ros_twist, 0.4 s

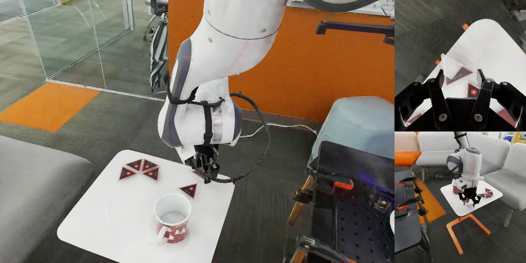R 494 -122 27, 1 -1 -100, -72 69 -2, 61. Camera 312 412 632, 29 -73 -61, -91 -40 5

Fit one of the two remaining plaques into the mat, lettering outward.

twist: {linear: {x: 0.088, y: 0.072, z: 0.019}, angular: {x: -0.01, y: 0.08, z: 0.70}}
gripper: {position: 0.021}
